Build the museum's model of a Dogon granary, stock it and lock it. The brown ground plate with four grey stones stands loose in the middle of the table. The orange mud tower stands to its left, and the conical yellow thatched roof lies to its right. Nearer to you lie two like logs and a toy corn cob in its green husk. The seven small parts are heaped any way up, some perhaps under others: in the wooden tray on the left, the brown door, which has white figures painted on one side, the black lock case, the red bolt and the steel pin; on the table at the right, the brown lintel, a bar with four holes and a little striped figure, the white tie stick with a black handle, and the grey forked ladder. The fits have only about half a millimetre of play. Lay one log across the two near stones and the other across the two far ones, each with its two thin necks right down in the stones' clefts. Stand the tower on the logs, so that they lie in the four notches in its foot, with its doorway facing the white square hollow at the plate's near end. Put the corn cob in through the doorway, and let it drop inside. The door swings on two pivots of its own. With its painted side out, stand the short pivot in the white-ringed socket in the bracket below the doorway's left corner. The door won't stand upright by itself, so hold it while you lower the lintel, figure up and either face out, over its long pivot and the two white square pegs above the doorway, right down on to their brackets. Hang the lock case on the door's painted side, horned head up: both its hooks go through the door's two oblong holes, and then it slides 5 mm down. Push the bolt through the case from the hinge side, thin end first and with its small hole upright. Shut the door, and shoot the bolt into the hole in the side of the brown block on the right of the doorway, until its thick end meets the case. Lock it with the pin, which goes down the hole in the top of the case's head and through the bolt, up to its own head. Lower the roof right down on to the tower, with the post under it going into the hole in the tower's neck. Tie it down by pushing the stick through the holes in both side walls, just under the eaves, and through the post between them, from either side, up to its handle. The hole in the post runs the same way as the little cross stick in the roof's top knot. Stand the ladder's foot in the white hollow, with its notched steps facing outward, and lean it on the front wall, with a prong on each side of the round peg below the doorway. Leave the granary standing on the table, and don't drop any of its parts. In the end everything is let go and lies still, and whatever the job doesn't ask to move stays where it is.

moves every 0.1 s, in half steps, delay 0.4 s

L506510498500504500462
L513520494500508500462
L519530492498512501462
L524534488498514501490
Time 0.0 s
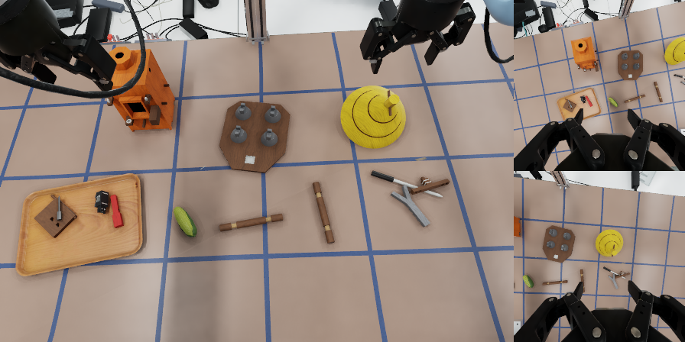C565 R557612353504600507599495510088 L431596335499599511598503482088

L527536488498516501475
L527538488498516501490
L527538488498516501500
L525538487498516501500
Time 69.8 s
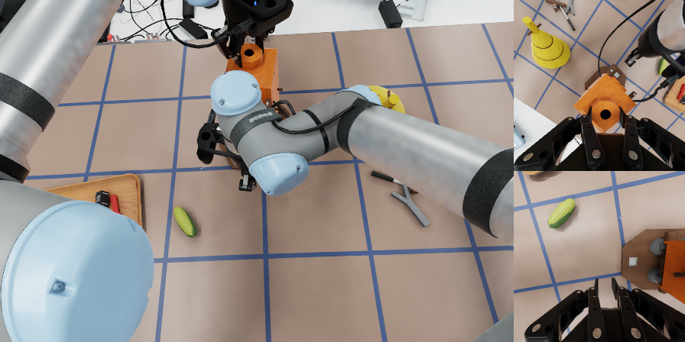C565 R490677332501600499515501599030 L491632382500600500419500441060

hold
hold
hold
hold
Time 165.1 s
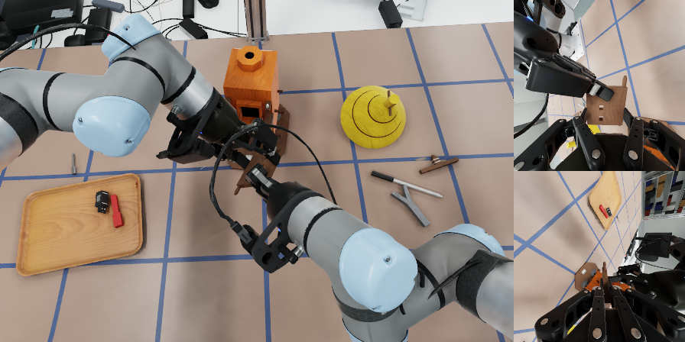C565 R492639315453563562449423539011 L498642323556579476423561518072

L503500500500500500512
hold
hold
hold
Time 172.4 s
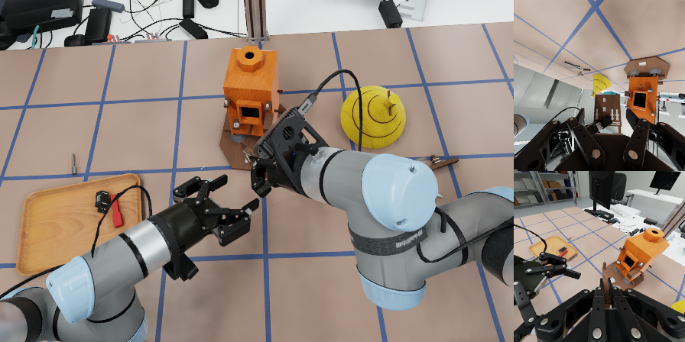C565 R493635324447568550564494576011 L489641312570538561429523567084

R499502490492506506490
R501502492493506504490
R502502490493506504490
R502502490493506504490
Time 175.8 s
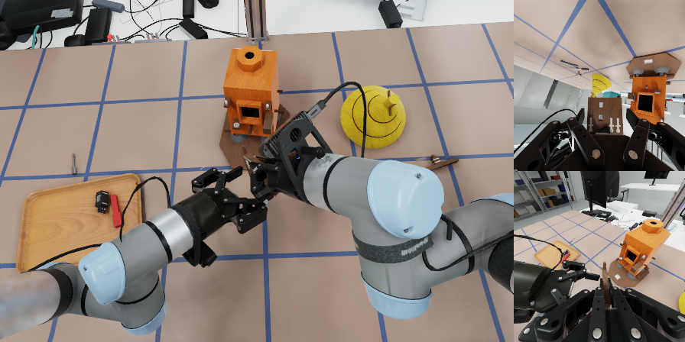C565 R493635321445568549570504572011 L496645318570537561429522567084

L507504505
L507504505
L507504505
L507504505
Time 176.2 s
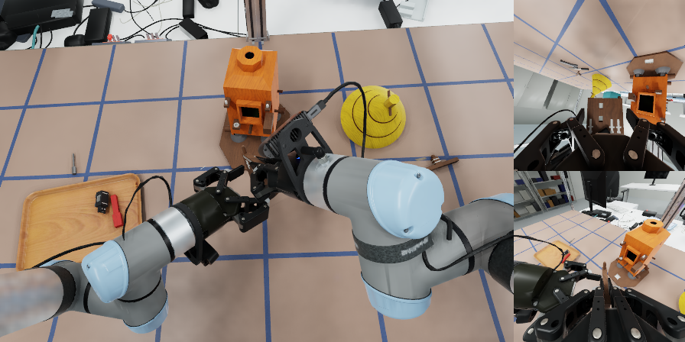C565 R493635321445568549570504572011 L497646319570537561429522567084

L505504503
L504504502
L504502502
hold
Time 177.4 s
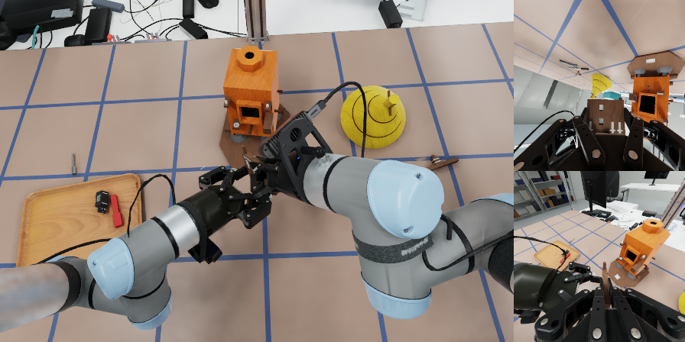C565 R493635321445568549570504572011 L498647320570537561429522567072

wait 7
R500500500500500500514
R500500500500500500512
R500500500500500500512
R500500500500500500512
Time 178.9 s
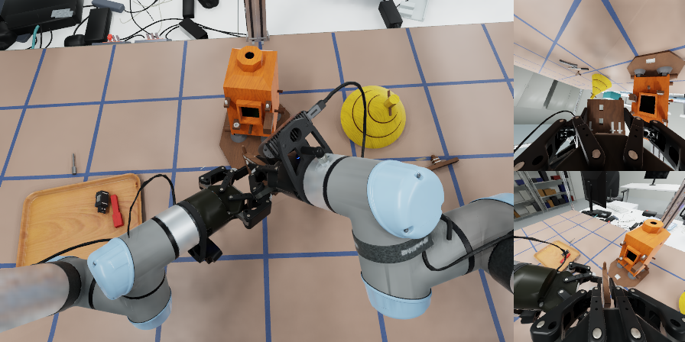C565 R493635321445568549570504572021 L498647320570537561429522567072

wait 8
R517478486
R532458470
R544456468
R548462470499502498500
R549472477
R548480483499504498500
R548484486499506498500
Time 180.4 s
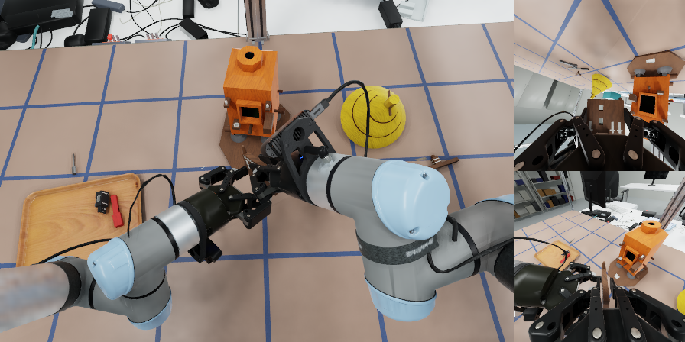C565 R495633320446568549570504572022 L498647320570537561429522567072

R545486488499506498500
R547494494499508498500
R547500497499508498500
R547506500499508498500
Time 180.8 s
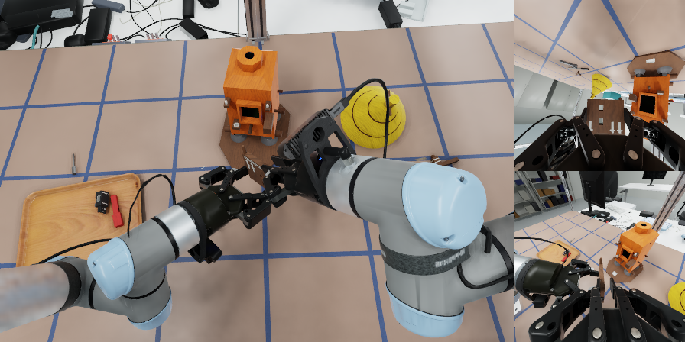C565 R501629317446569549570504571023 L498647320570537561429522567072

R547510503499508498500
R548512504499508498500
R549514506499508498500
R549514506497510497500
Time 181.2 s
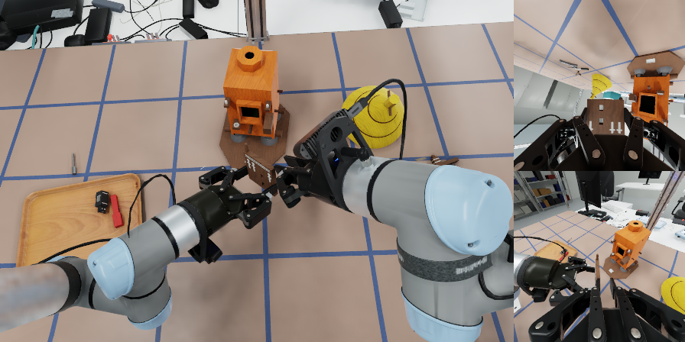C565 R506628316448569550573504569023 L498647320570537561429522567072

R549514506497510497500
R538512505499508498500
R538512505499508498500
R538514505499508498500
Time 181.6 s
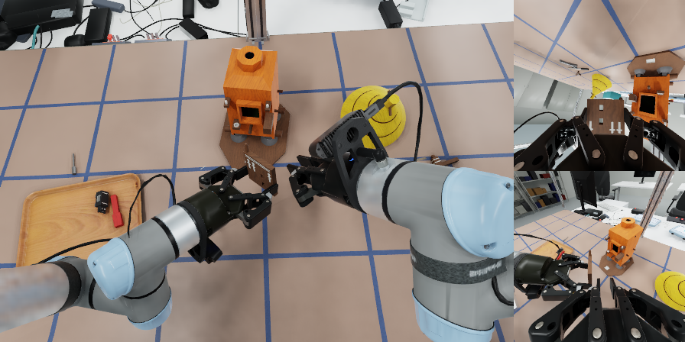C565 R512629317451570552575504566023 L498647320570537561429522567072

R541516505499508498500
R544516505497508497500
R546518506497508497500
R546518506497508497500
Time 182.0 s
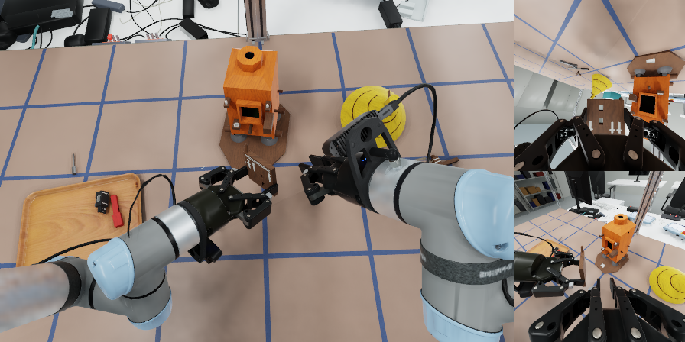C565 R517631318453571553578504563023 L498647320570537561429522567072

R546518506497508497500
R546518506499508498500
R538514505499508498500
R536514506499508498500
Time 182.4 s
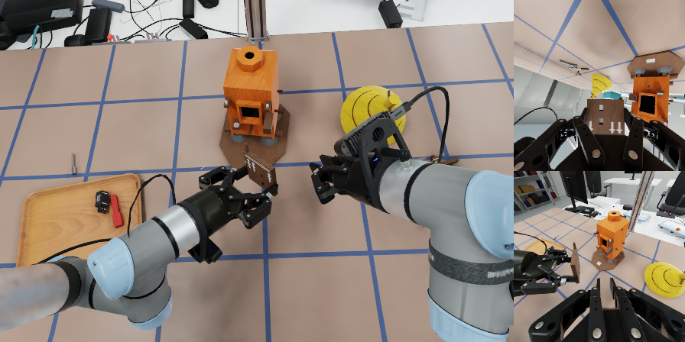C565 R522633319456571554580504560023 L498647320570537561429522567072

R536516506499508498500
R539518506499508498500
R543520508499508498500
R543520508499508498500
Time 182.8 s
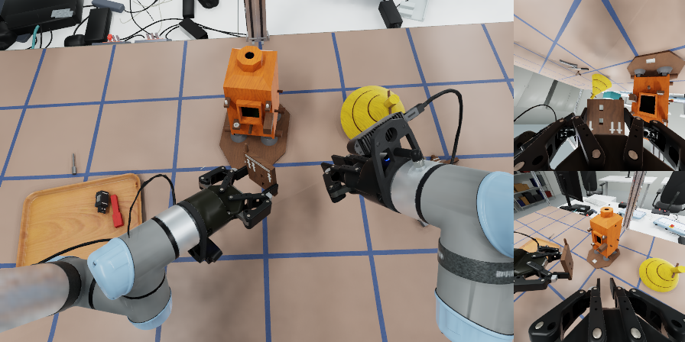C565 R528635320458572555582503557023 L498647320570537561429522567072

R545518510499508498500
R545518510499508498500
R546518508497508497500
R536516506499508498500
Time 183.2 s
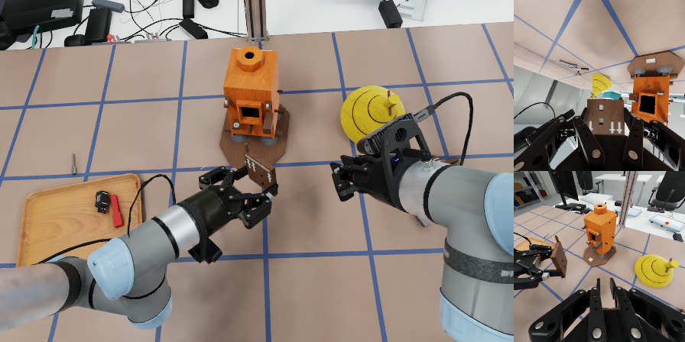C565 R532637321461573556584503554023 L498647320570537561429522567072

R536516506499508498526
R536518506499508498526
R539518509499508498526
R542520509499508498525
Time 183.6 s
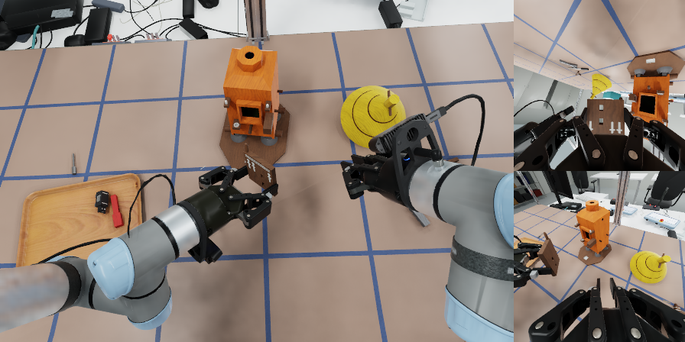C565 R538639322463574557586503551023 L498647320570537561429522567072

R542522509497508497511
R542522509496508498500
R545522510496508498500
R545522510497508500500
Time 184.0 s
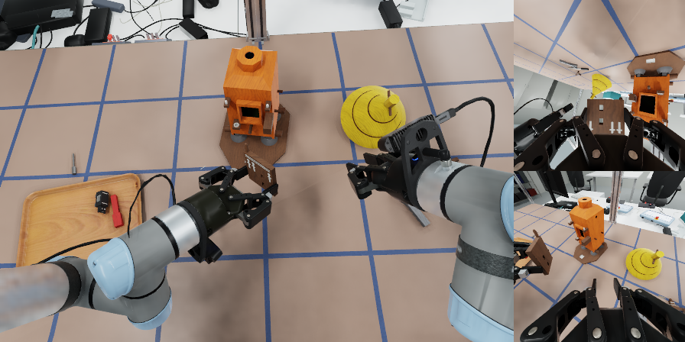C565 R542641323466574558587503548043 L498647320570537561429522567072

R536520506499506498500
R535520507499506498500
R535518507499506498500
R537520510499508498500
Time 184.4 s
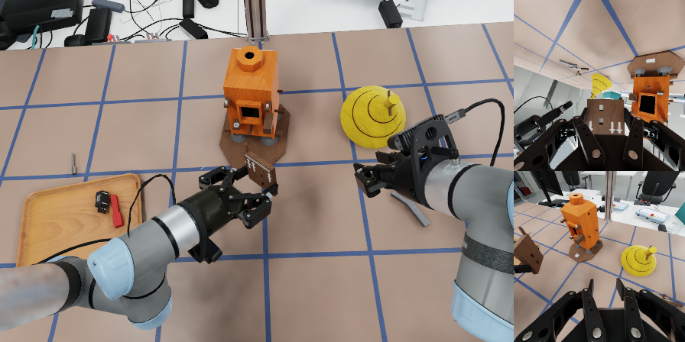C565 R547643324468575558589503545048 L498647320570537561429522567072

R540522511497508500500
R543522511497508500500
R543524511497508500500
R543524511497508500500
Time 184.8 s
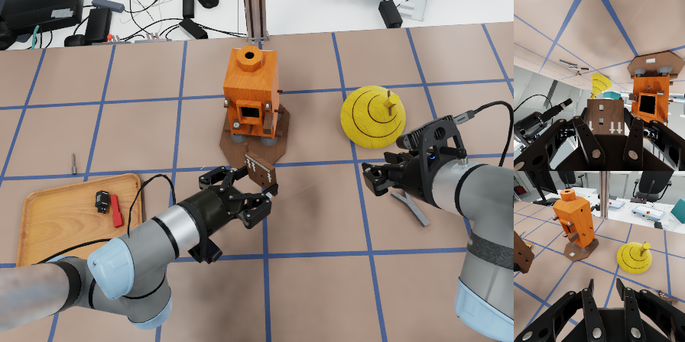C565 R552645325470576558590502543049 L498647320570537561429522567072

R543524511499508498500
R535518507499506498500
R535518507499506498500
R535520507499506498500
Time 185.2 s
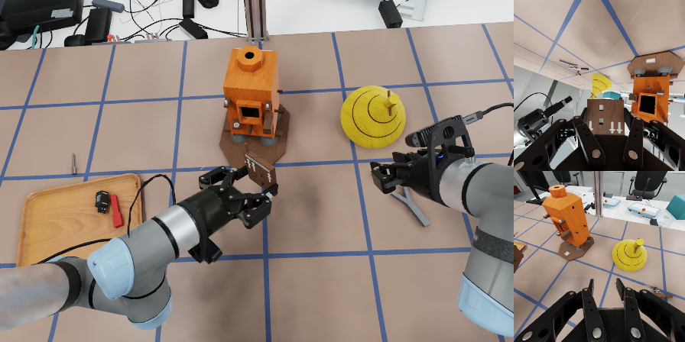C565 R557648327473576559592503539049 L498647320570537561429522567072

R536522509497506500500
R539522509497506500500
R540524511497506500500
R543524511497506500500
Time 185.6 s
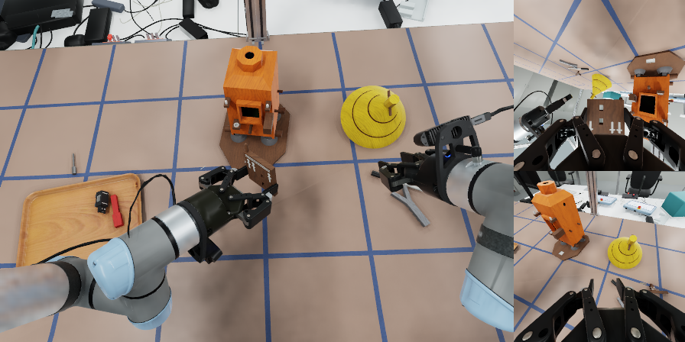C565 R562650328475577559593502537049 L498647320570537561429522567072

R543524511499508498500
R543524511499508498500
R535520507499506498500
R535520507
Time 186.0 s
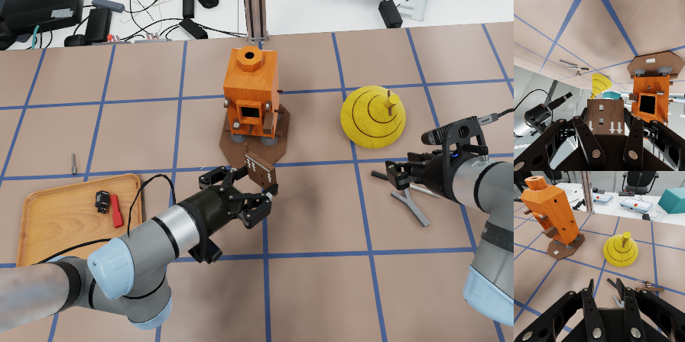C565 R566653329477578559594503534049 L498647320570537561429522567072

R535520507497506500500
R538522508
R539524509497506500500
R540524511497506500500
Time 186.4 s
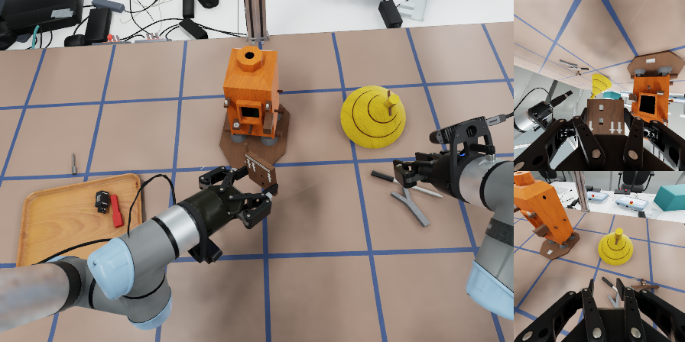C565 R571655330479578559595502531049 L498647320570537561429522567072

R542524509497506500500
R542524509499506498500
R542524509499506498500
R533520509
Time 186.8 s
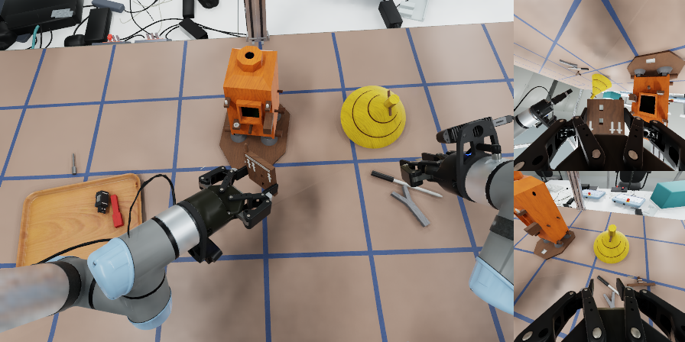C565 R576658331480579558596502529049 L498647320570537561429522567072

R533520509500506500500
R534522506
R536524506498506501500
R538526508
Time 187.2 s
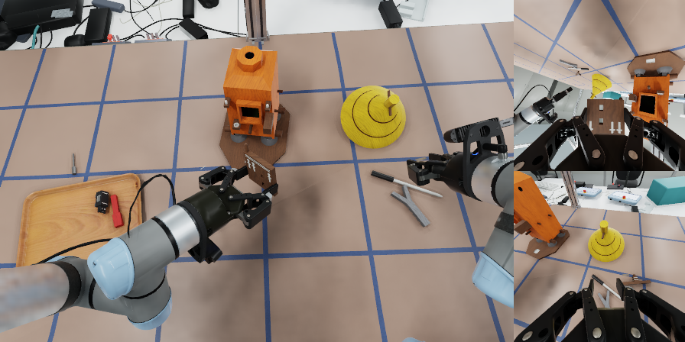C565 R581661333482579558596502526049 L498647320570537561429522567072

R540528508497506500500
R540528508
R540526508497506500500
R542526509499506498500
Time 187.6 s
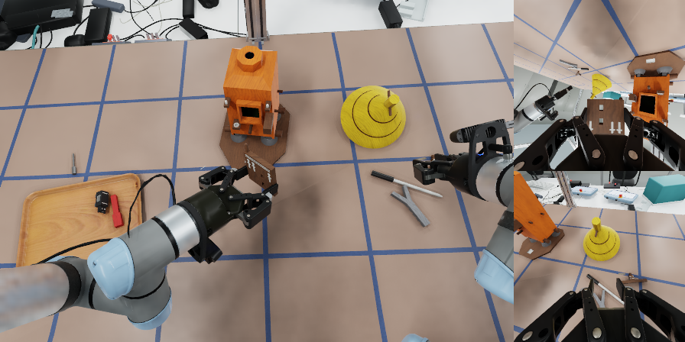C565 R585663334483579559597502524049 L498647320570537561429522567072

R535520507
R535522507
R534522506500504500500
R536524506498504501500
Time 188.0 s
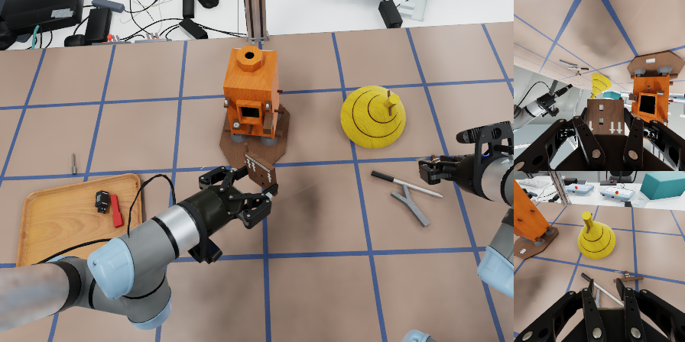C565 R589667334485580558598503522049 L498647320570537561429522567072

R538526508498506501500
R539528506
R539528506
R539528506499504498500
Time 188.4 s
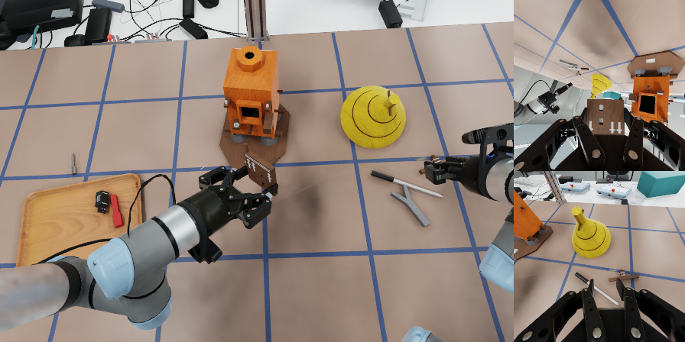C565 R594669335486580558598503520049 L498647320570537561429522567072

R539528506499504498500
R532522507
R531522506499504498500
R529522504
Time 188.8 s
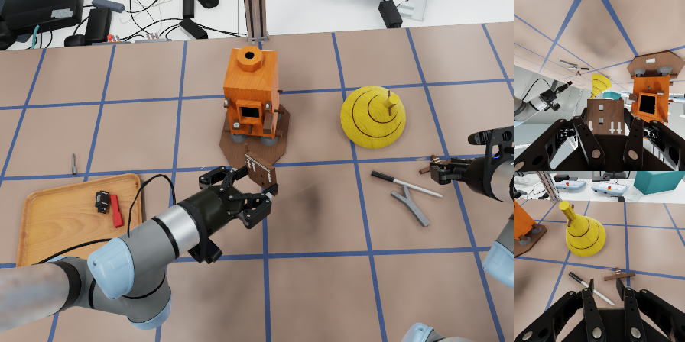C565 R598673336487581558598503518049 L498647320570537561429522567072

R528522503500504500500
R527522504
R525520502498504501500
R523518502
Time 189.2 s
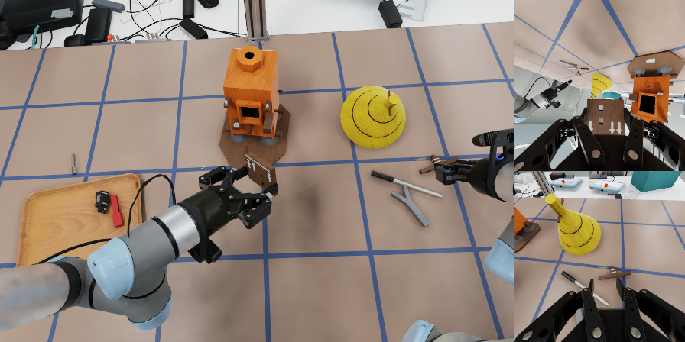C565 R602676337488581557599503516049 L498647320570537561429522567072

R520516502
R518514503
R515514503
R515512503
